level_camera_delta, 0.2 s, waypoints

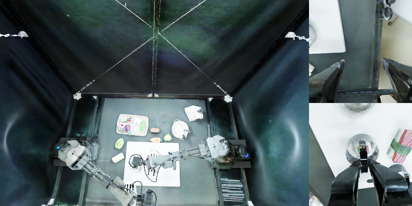R 17 1150 112, -1 100 0, 17 0 99, 11. L -110 1097 -44, -2 100 1, -2 1 -100, 61. Camera 1240, 2 90 43, 100 -2 0

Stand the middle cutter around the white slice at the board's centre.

R504516502500500498489 L500500500500500500501
